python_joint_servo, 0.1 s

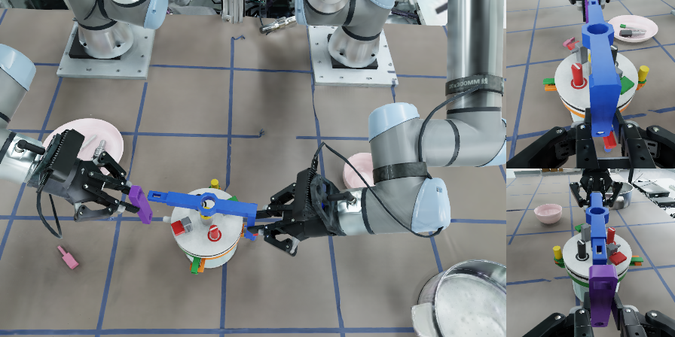R joints 74 -71 110 -117 -36 -106, 585 -172 169, 10 81 -57, 99 -12 0, 26. L joints -88 -122 -91 -74 39 -249, 618 58 152, -13 -79 -60, -99 17 -1, 27. Camera 876 14 801, -50 5 -86, 1 100 5
right.servo_j([1.300, -1.245, 1.911, -2.044, -0.630, -1.846])
right.gripper.move(0.026)
left.servo_j([-1.530, -2.124, -1.583, -1.285, 0.676, -4.346])
left.gripper.move(0.027)

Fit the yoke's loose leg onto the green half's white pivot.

right.gripper.move(0.000)
left.servo_j([-1.537, -2.127, -1.583, -1.274, 0.671, -4.356])
left.gripper.move(0.000)
